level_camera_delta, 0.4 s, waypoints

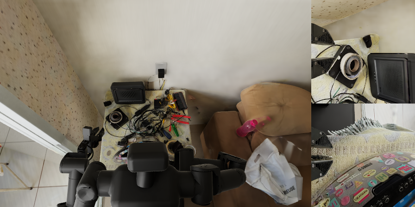R -22 1265 249, -51 84 16, 10 -13 99, 25. L -366 1177 456, 14 59 80, 99 0 -17, 26. Camera 1302, 0 87 48, 100 0 0

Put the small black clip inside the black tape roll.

R542466518499515507501 L500500500500500500501
